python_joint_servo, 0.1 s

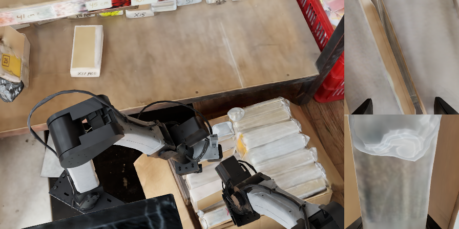R joints 58 111 58 -35 1 100, 173 -49 187, 5 2 -100, -66 -75 -5, 39. L joints -37 95 35 -4 8 18, 241 106 205, 26 -37 -89, -84 -54 -1, 50. Camera -119 -2 1261, 39 21 -90, 47 -88 0
right.servo_j([1.020, 1.936, 1.016, -0.606, 0.023, 1.741])
right.gripper.move(0.039)
left.servo_j([-0.653, 1.653, 0.607, -0.073, 0.139, 0.312])
left.gripper.move(0.050)

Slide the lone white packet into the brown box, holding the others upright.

right.servo_j([1.014, 1.975, 1.011, -0.539, 0.018, 1.735])
right.gripper.move(0.017)
left.servo_j([-0.651, 1.668, 0.601, -0.102, 0.142, 0.312])
